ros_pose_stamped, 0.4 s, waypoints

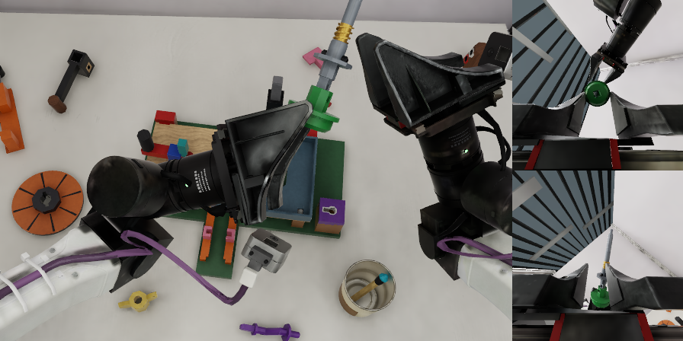R 309 -115 478, 53 43 73, 74 19 -65, 37. L 264 -48 424, 7 -92 39, 51 -30 -81, 52. Camera -12 22 863, 44 -4 -90, -1 -100 4
right_pose: {position: {x: 0.3087, y: -0.1151, z: 0.4783}, orientation: {x: -0.354, y: 0.102, z: -0.529, w: 0.764}}
right_gripper: {position: 0.0375}
left_pose: {position: {x: 0.2636, y: -0.0479, z: 0.4238}, orientation: {x: 0.116, y: 0.541, z: -0.798, w: 0.239}}
left_gripper: {position: 0.0520}

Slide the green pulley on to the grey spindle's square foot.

right_pose: {position: {x: 0.3139, y: -0.1220, z: 0.4779}, orientation: {x: -0.352, y: 0.118, z: -0.538, w: 0.757}}
right_gripper: {position: 0.0386}
left_pose: {position: {x: 0.2526, y: -0.0538, z: 0.4211}, orientation: {x: 0.144, y: 0.540, z: -0.799, w: 0.225}}
left_gripper: {position: 0.0105}
